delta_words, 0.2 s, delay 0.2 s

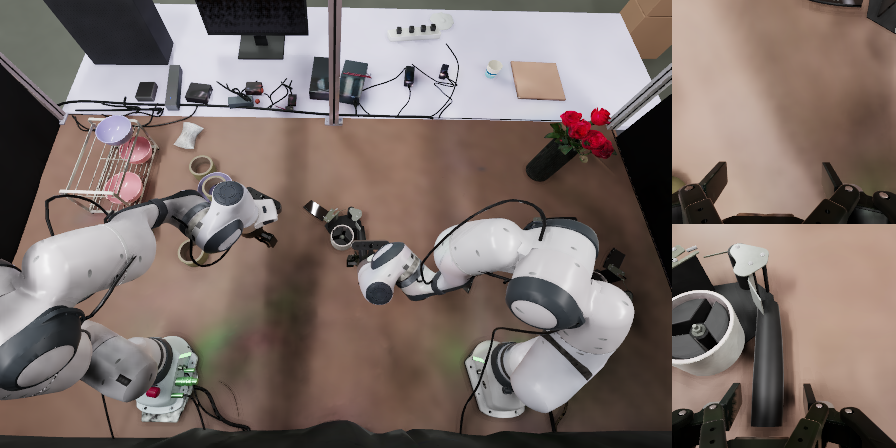R 118 1152 354, -1 83 56, 100 -1 2, 62. L -244 1035 372, 0 100 4, 88 2 -47, 87. Camera 1182, 1 92 38, 100 -1 0

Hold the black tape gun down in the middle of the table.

R left 5 down 5 away 1 tipaway 0 close 1 L right 157 down 30 away 42 tipnear 2 ccw 1 open 1
